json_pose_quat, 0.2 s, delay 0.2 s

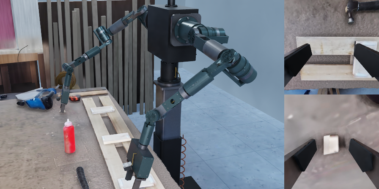R 630 -485 24, 25 -4 -97, -9 -100 1, 62. L 457 627 130, 29 0 -96, -2 -100 -1, 80. Base. Head 0 55. Camera 744 1637 878, -29 -89 -34, -95 31 0
{"right": {"position": [0.630, -0.485, 0.024], "rotation": [0.013, 0.991, -0.045, 0.126], "gripper": 0.062}, "left": {"position": [0.457, 0.627, 0.130], "rotation": [0.002, -0.990, 0.009, -0.144], "gripper": 0.080}, "base": [0.000, 0.000, 0.000], "head": [-0.001, 0.959]}

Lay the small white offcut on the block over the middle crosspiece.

{"right": {"position": [0.630, -0.485, 0.017], "rotation": [0.013, 0.991, -0.046, 0.126], "gripper": 0.061}, "base": [0.000, 0.000, 0.001], "head": [0.000, 0.956]}
